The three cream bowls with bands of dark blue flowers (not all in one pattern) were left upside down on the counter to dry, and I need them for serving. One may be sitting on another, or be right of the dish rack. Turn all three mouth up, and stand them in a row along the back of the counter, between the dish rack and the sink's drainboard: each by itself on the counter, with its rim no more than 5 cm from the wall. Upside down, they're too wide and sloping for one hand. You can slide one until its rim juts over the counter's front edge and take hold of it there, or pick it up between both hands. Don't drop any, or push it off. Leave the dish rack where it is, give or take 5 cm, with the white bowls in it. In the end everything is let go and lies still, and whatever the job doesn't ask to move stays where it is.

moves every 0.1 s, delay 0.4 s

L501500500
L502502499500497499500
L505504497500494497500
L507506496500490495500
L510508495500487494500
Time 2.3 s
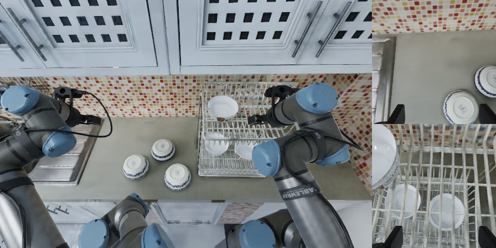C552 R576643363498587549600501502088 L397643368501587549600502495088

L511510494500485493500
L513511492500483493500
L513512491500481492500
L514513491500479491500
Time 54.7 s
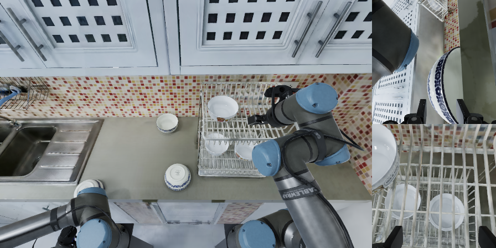C552 R576643363498587549600501502088 L353749304549435559504568573040

hold
hold
hold
hold
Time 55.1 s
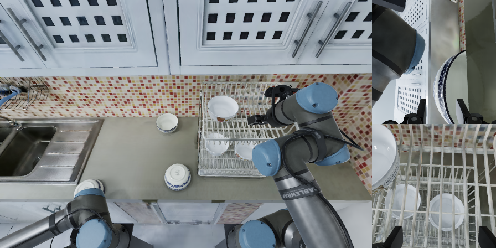C552 R576643363498587549600501502088 L359751303533421552502555583040

L503496504
L505491507
L506487509
L505487508
L504490506
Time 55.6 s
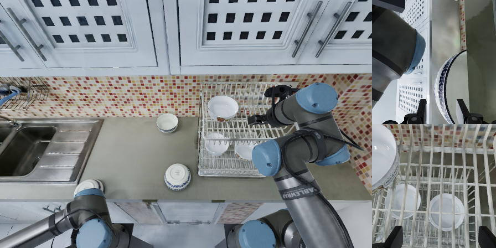C552 R576643363498587549600501502088 L359751303532420551502554584040

L504490507
L504489507
L505487509
L505487508
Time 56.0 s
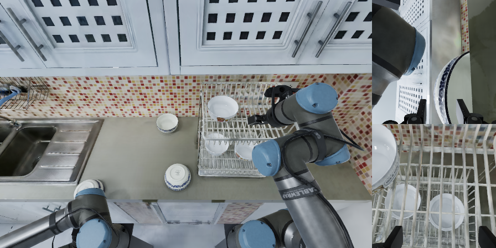C552 R576643363498587549600501502088 L361747306532420551502554584040

L504490507
L502493505
L502495504
L501497502500500500460
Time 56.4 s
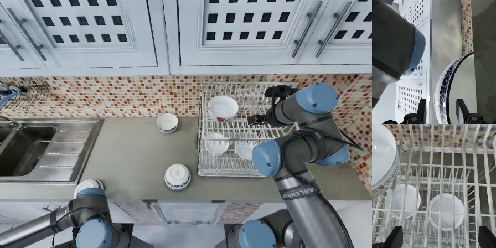C552 R576643363498587549600501502088 L363743308532420551502554584040

L500498501500500500460
L499500500500500500461
L500500500500500500477
L500500500499500500482
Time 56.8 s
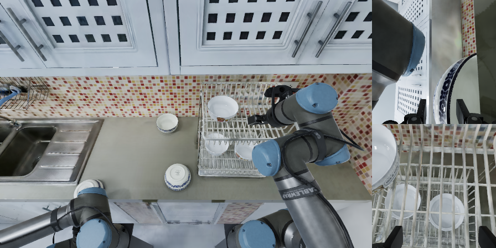C552 R576643363498587549600501502088 L364740310532420551502554584039

L500500500499500500482
L499500500500500501482
hold
hold
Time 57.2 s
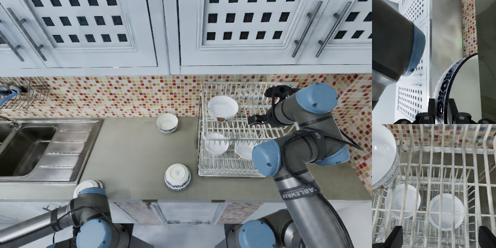C552 R576643363498587549600501502088 L364740310532420551502554584018

hold
hold
L500494500
L500488500
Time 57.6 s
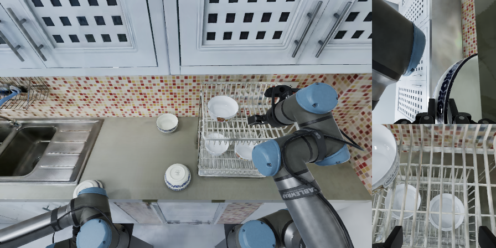C552 R576643363498587549600501502088 L364740310532420551502554584018

L500483500
L500483500500500499483
L500483500500500499485
L500483500500500499486
